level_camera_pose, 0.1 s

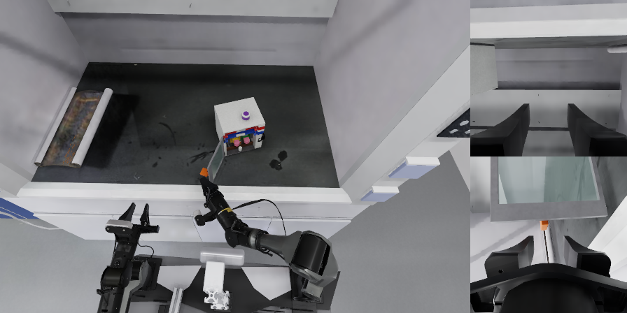R -101 837 379, -53 15 84, 7 99 -13, 38. L -315 838 292, 7 14 99, -100 -1 7, 41. Camera 940, 1 86 51, 100 -1 0
R475709345447515584507599487038 L421709323507514599400499507041

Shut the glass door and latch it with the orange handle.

R474709345447514584507599488038
